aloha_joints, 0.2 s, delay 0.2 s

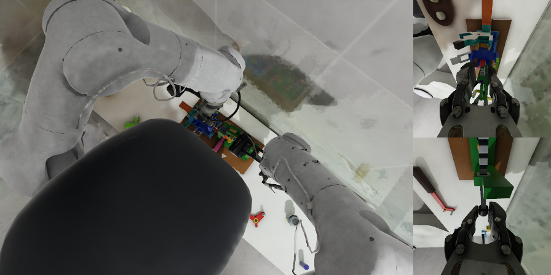R joints -126 87 114 -115 12 -16 26, 340 -126 97, 5 0 -100, 100 6 5, 22. L joints 123 95 -111 -104 152 36 22, 331 104 135, -16 -1 -99, 98 6 -16, 20. Camera 156 -38 994, 14 12 -98, 65 -76 0
[2.155, 1.665, -1.936, -1.820, 2.649, 0.631, 0.382, 0.17, -2.201, 1.515, 1.993, -2.005, 0.204, -0.275, 0.454, 0.18]

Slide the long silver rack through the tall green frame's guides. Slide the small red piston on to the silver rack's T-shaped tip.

[2.155, 1.664, -1.937, -1.820, 2.649, 0.631, 0.386, 0.16, -2.173, 1.462, 1.923, -2.046, 0.131, -0.270, 0.423, 0.00]
